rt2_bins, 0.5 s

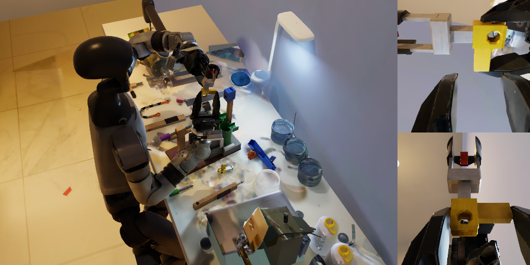R 241 -49 310, 24 28 93, 97 -2 -24, 43. L 254 -10 324, 7 -99 -14, -24 12 -96, 30. Camera -43 -771 1028, 22 63 -75, 94 -33 0

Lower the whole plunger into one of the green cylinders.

0 128 128 128 128 128 128 255 128 136 129 128 128 128 160
